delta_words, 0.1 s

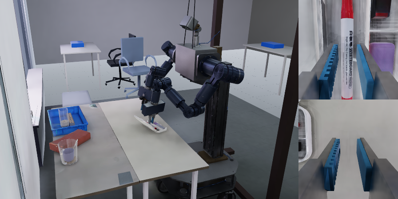R -48 775 1914, -24 95 -18, -59 0 81, 17. L 11 817 1773, -15 97 20, 82 1 57, 18. Camera 855, 0 34 94, 100 0 0

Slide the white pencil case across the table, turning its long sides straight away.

R right 1 down 1 near 5 tipaway 0 close 1 L right 16 up 29 near 8 tipaway 3 ccw 1 tipleft 2 close 1
